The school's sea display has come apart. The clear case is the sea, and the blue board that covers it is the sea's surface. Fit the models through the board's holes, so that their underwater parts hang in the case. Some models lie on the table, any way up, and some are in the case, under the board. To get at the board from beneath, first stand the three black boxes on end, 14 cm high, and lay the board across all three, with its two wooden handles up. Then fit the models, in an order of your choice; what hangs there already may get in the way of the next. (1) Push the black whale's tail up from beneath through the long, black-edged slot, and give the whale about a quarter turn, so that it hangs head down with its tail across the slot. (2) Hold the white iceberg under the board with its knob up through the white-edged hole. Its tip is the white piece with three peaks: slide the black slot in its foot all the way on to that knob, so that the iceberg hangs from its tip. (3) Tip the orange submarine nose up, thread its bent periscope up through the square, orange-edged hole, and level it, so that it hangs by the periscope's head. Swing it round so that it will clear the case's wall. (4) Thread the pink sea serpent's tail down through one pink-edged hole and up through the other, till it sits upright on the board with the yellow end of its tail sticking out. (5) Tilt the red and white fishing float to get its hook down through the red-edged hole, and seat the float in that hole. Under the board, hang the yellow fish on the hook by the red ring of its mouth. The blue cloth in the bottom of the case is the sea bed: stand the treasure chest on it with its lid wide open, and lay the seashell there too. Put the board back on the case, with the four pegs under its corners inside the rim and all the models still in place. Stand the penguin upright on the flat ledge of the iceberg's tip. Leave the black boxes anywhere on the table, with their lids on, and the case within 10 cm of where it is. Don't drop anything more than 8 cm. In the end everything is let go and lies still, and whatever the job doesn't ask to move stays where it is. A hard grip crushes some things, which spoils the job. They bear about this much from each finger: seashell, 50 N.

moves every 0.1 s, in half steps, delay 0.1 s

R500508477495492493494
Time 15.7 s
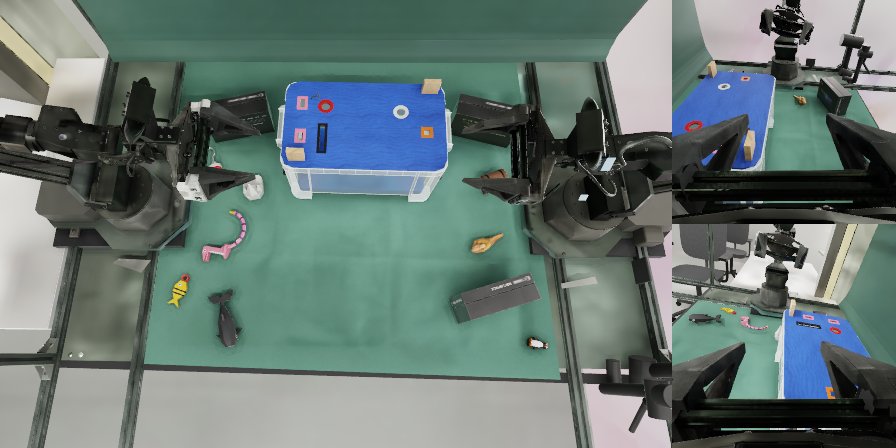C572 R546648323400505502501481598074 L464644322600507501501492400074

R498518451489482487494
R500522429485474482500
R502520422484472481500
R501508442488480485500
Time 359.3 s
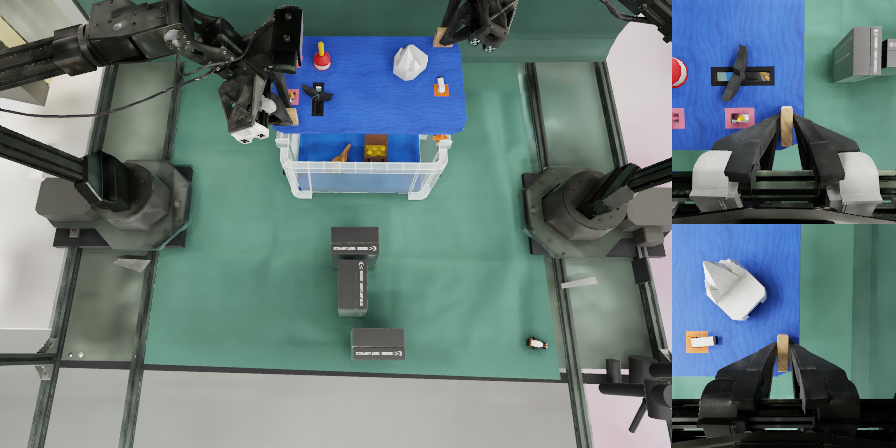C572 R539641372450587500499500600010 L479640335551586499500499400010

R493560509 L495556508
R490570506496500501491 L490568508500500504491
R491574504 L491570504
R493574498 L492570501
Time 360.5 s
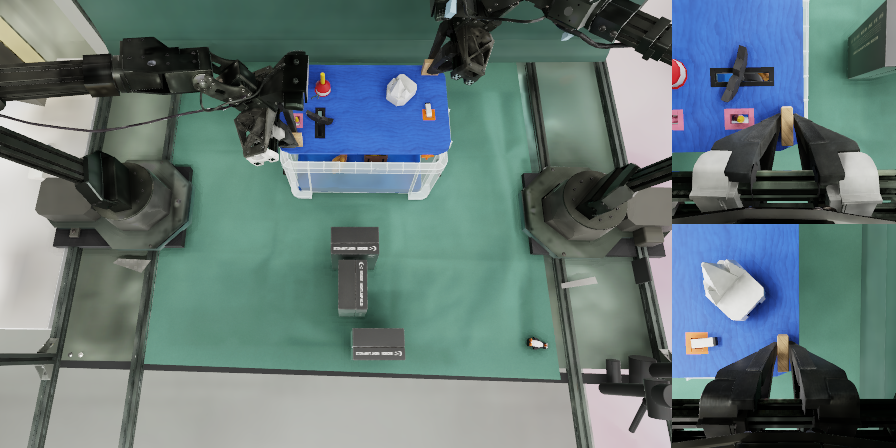C572 R538664375449586501499499600010 L479662337550586500501499400010

R500526483 L499528487
R502526482 L501528487
R503526480 L501528487
R502520482 L500526489
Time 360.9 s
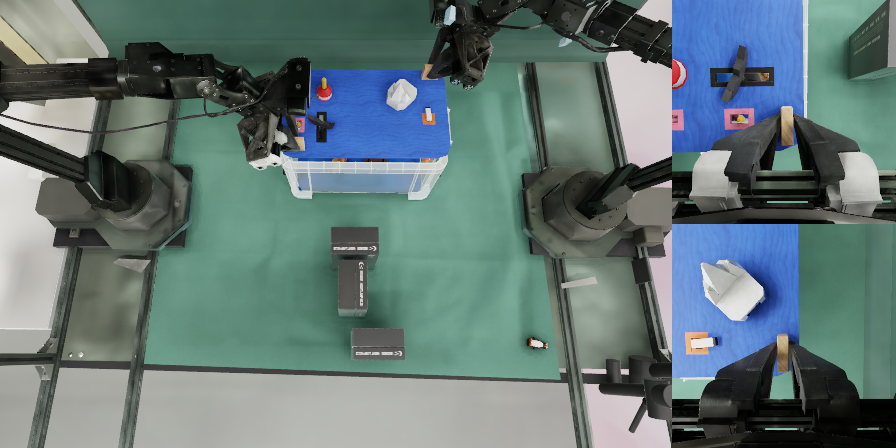C572 R539667374449586500499499600010 L480665336550586500501499400010

R501512485 L498520490
R499506485 L496516491
R498506484 L495514491
R499506485 L495514491
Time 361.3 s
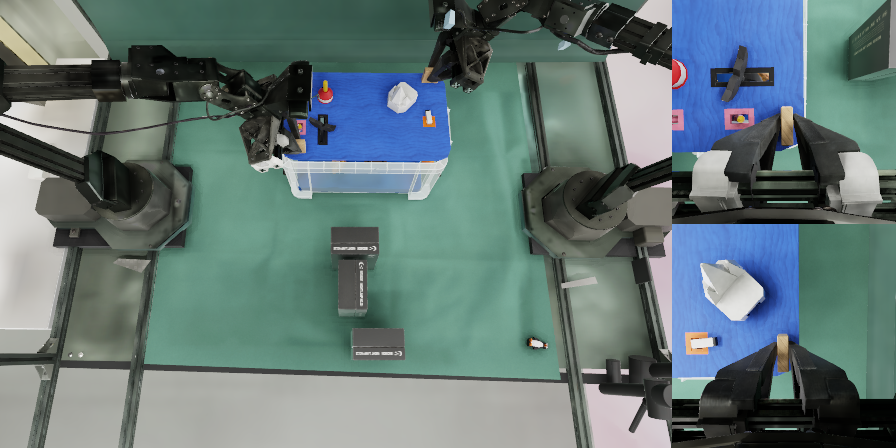C572 R539668374449586500499499600010 L480666336550586500501499400010

R499504487 L495514493
R498502490 L496510495
R498498494 L497508497
R498498494 L497506499
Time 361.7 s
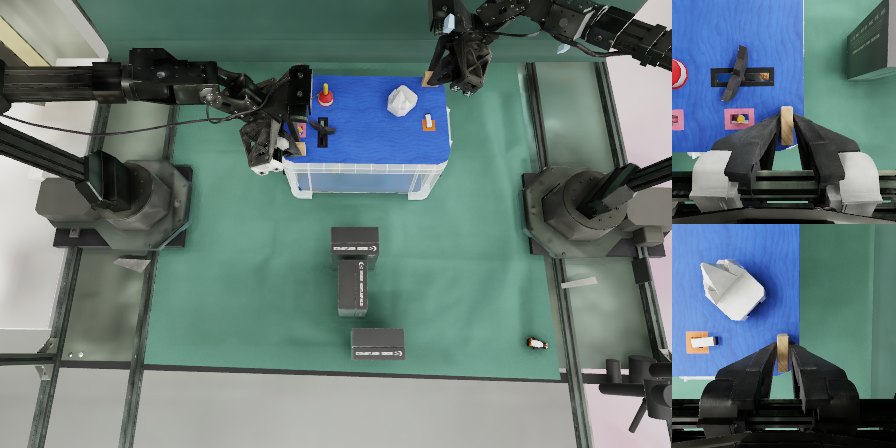C572 R539669373450587499499500600010 L480667335550586499501499400010

R499496496 L497504499
R497496499 L497504499
R497496499 L498504501
L497504499
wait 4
R500500500 L499506503501500497491
R500504500503500497491 L499512503
R500504500 L499510503
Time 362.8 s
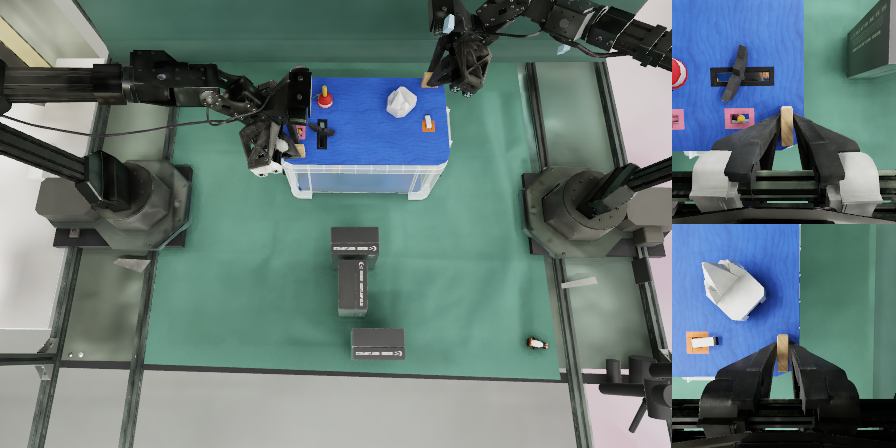C572 R539669372450587499500501600010 L479669334550587500500499400010

R501508502 L500508504
R501512504 L500510504
R501516502 L501514504
R501520502 L501516504
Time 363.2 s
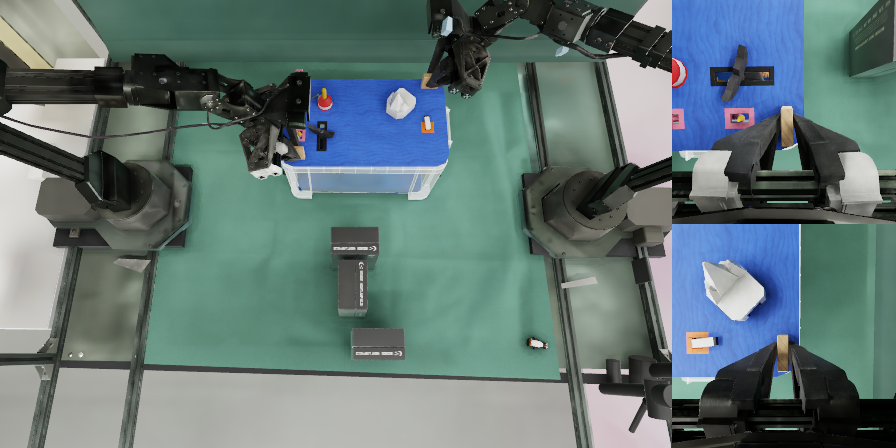C572 R539670372450587500500500600010 L479671334550586500500500400010

R501516504 L501510504
R501512504 L501504504
R501510502 L500502504
R501510504 L500502504
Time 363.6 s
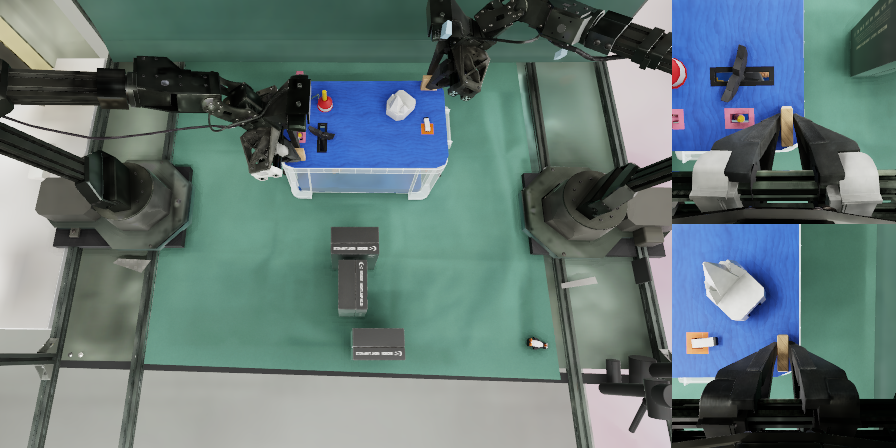C572 R539671372450587500500500600010 L479671334551586500500500400010

R501510502 L501504502
R501508504 L501504504
R501508502 L499504503
R501508502 L499504503
R501508502 L499502503
R501506502 L499502503
R501506502 L499504503
R501504502
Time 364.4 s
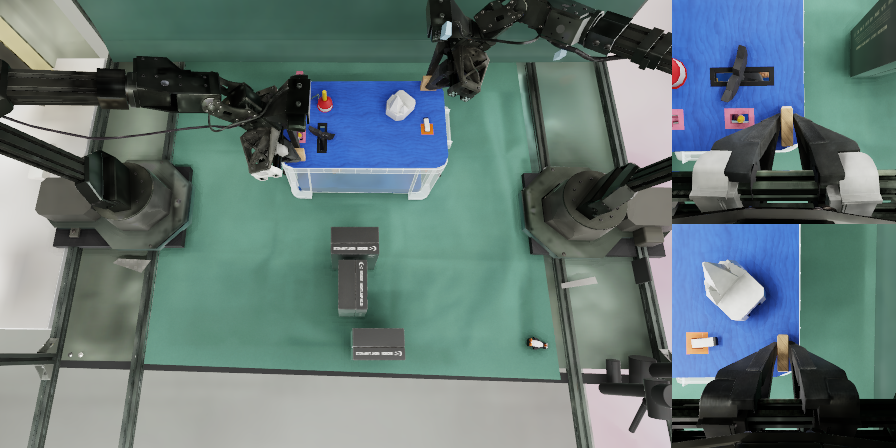C572 R539672372450587500500500600010 L479672334551586500500499400010

hold
hold
hold
R501500502500502500531 L501502502502500499521
R500500500500500500531 L501502502502500499521
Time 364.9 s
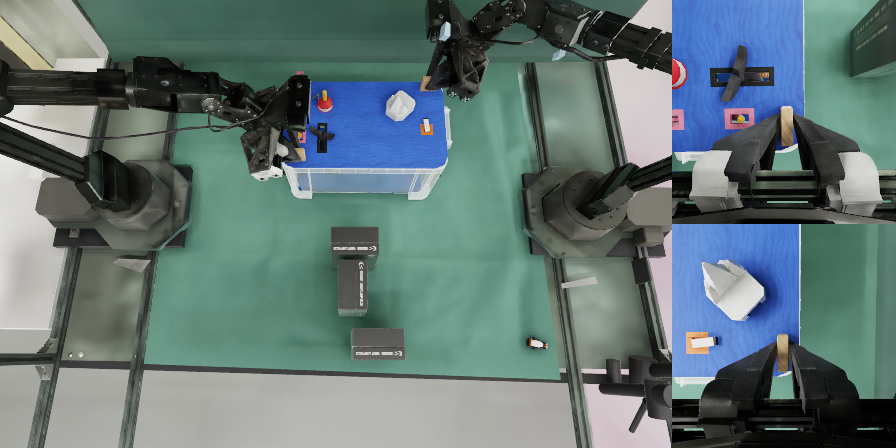C572 R539672372450587500500499600016 L479672335551586500500499400014

R500500500500500500524 L501500502500500500516
R500500500500500500506
hold
L501496502
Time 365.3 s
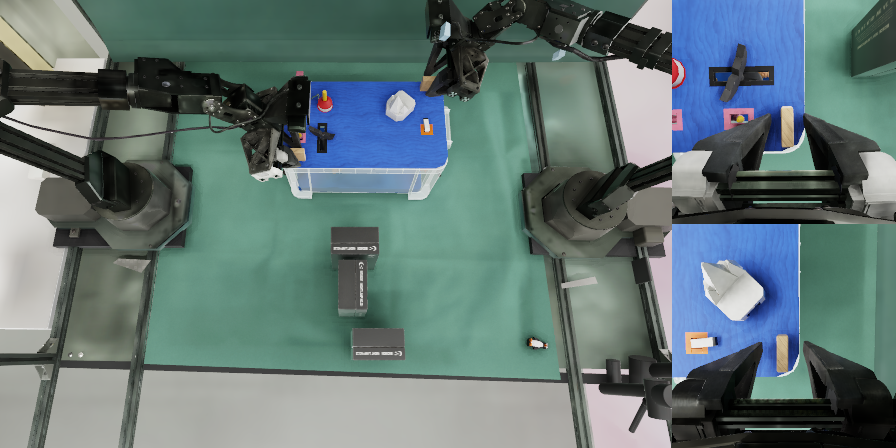C572 R539672372451587500499500600040 L479672335550587499500499400030

L501496502
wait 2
R508478499 L496476501
R513456499 L490456502
R519436488500502500500 L488432502502502499500
R521426477 L488418502503506501500
R521440455500506500500 L496426506502510510500
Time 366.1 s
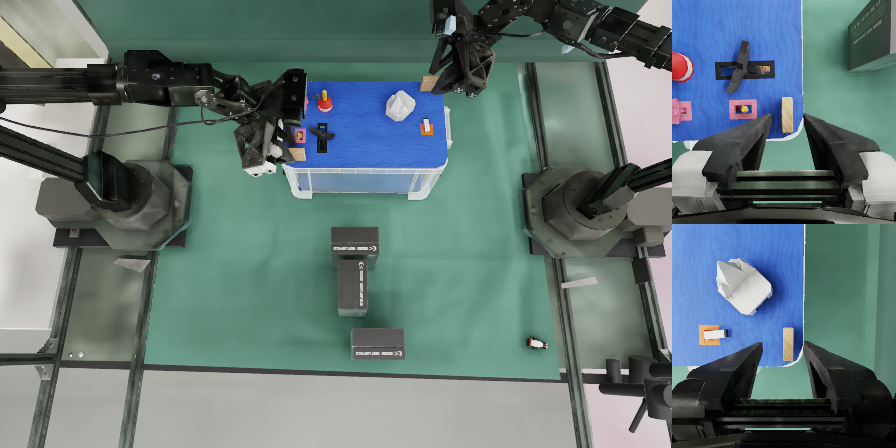C572 R542665370452588499500501600040 L477665335548588499498500400030

R518452435499506498500 L505436509502516516500
R513466428499504496500 L510452509502516516500
R513486422498504494500 L513464510502516516500
R510500421495506493500 L513470510503516518500
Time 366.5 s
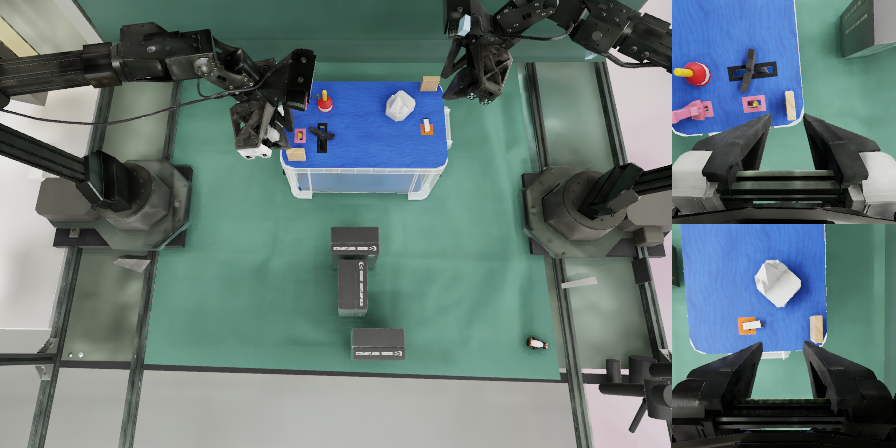C572 R544659357455589500505502600040 L477656336537593495487500401030

R509506417495504493500 L513472510503516518500
R505514419493504492500 L518480514503516518500
R501522420492504490500 L522492519503516520500
R499524421491504488500 L523496521505514519500
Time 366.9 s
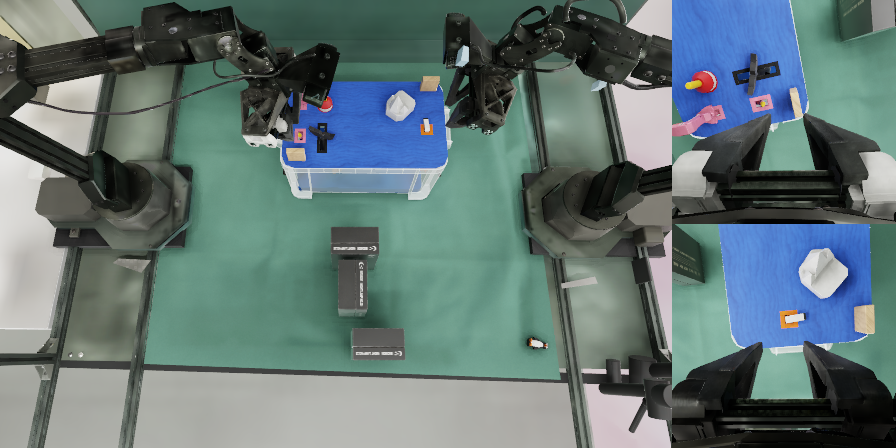C572 R544661344458591498509506599040 L480654338526596494478500403030

R500526423493504488500 L528508521506514521500
R500530423493504488500 L532516526508512521500
R500532423495502487500 L532522526508512521500
R501534425496502489500 L530524523507512519500
